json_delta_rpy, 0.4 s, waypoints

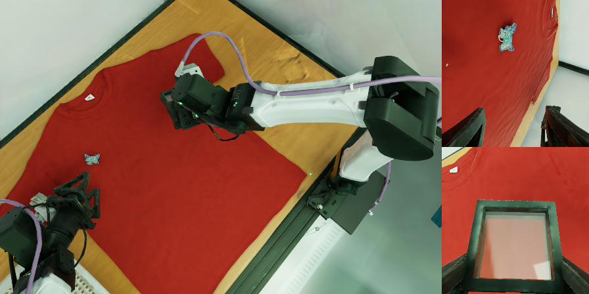R 418 -167 103, 69 3 -72, -28 -91 -31, 68. L 449 122 81, 47 -69 -54, 46 -33 82, 54. Camera 141 2 747, 20 -22 -95, -75 -66 0

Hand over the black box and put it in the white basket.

{"right": {"position": {"x": -31.0, "y": 107.7, "z": 45.3}, "rotation": {"roll": 37.0, "pitch": 3.7, "yaw": 2.5}, "grip": 0.68}, "left": {"position": {"x": -53.2, "y": -21.9, "z": 65.3}, "rotation": {"roll": -18.2, "pitch": -5.4, "yaw": -4.7}, "grip": 0.84}}
